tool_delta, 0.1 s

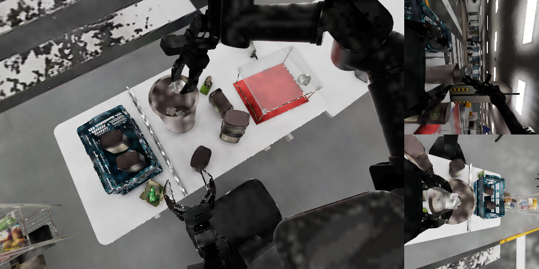R -81 675 396, -41 87 -25, -53 0 85, 49. L -60 663 91, -34 -5 94, 94 5 34, 97. Camera 956, 0 95 30, 100 0 0

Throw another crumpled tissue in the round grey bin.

R506500522500505501464
